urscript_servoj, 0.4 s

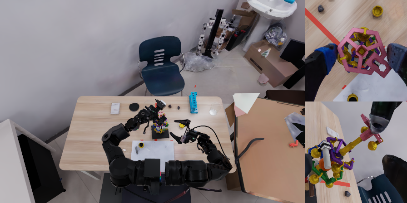R joints 18 48 -43 71 -13 4 59, 307 -91 231, 40 92 2, 58 -27 76, 79. L joints -60 -26 59 93 -59 10 67, 370 -20 271, 43 -46 -78, -72 -70 1, 59. Camera -139 9 1249, 53 2 -85, 1 -100 -2
servoj([0.3159, 0.8302, -0.7587, 1.2450, -0.2197, 0.0671, 1.0281]) # right
rq_move(33) # right
servoj([-1.0428, -0.4595, 1.0265, 1.6257, -1.0360, 0.1812, 1.1609]) # left
rq_move(88) # left

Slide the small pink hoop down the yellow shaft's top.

rq_move(31) # right
servoj([-1.0303, -0.4609, 1.0294, 1.6227, -1.0310, 0.1798, 1.1481]) # left
rq_move(204) # left
